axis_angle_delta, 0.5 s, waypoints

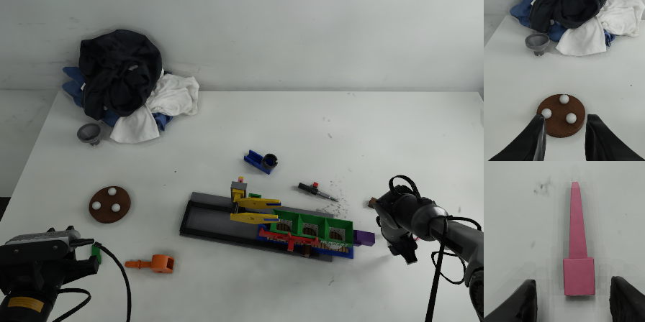R 315 -331 33, 9 -34 -94, -98 -21 -2, 40. L 235 317 255, 91 12 -40, 12 -99 -3, 23. Camera 18 25 774, 57 0 -82, 0 -100 0

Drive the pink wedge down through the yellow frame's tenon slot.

right position: -0.2 -0.4 -1.8; rotation: 0.64 0.76 0.10 0.4; gripper: 3.9
left position: 0.0 0.0 0.0; rotation: 0.89 0.23 -0.40 0.1; gripper: 2.4
